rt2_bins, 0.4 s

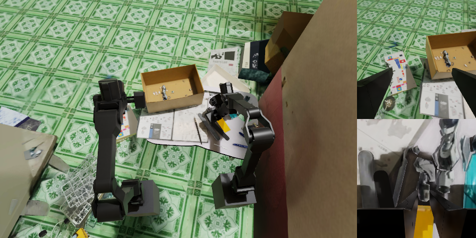R 376 -199 14, 23 11 -97, 42 -91 0, 13. L 353 235 292, 77 2 -64, 0 -100 -2, 86. Camera -119 43 971, 46 -3 -89, -8 -100 -1

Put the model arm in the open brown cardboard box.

0 128 128 132 128 126 128 255 128 128 128 128 128 128 0
